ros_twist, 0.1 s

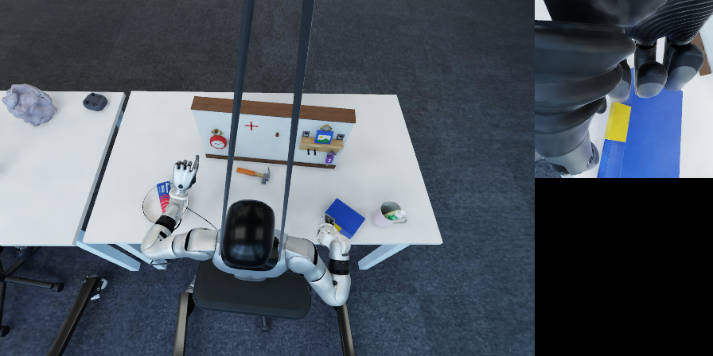R 141 -289 64, -22 -59 -78, 68 47 -56, 35, tips -39 70 131, -38 118 130, -32 75 77, -47 78 73, -57 81 60. L 311 236 219, 93 -34 -17, 10 -22 97, 35, tips 12 74 133, 10 121 131, 14 81 76, 29 84 75, 42 84 66. Camera -196 -47 1057, 48 3 -88, 9 -100 2

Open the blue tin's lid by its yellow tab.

right_twist: {linear: {x: 0.013, y: -0.006, z: -0.083}, angular: {x: 0.00, y: 0.00, z: 0.00}}
right_gripper: {position: 0.035}
right_thumb: {thumb_x: 0.000, thumb_y: 0.000, thumb_z: 0.000}
right_index: {index_x: 0.000, index_y: 0.000, index_z: 0.000}
right_middle: {middle_x: 0.000, middle_y: 0.000, middle_z: 0.000}
right_ring: {ring_x: 0.000, ring_y: 0.000, ring_z: 0.000}
right_little: {little_x: 0.000, little_y: 0.000, little_z: 0.000}
left_twist: {linear: {x: 0.000, y: 0.000, z: 0.000}, angular: {x: 0.00, y: 0.00, z: 0.00}}
left_gripper: {position: 0.036}
left_thumb: {thumb_x: 0.000, thumb_y: 0.000, thumb_z: 0.000}
left_index: {index_x: 0.000, index_y: 0.000, index_z: 0.000}
left_middle: {middle_x: 0.000, middle_y: 0.000, middle_z: 0.000}
left_ring: {ring_x: 0.000, ring_y: 0.000, ring_z: 0.000}
left_little: {little_x: 0.000, little_y: 0.000, little_z: 0.000}
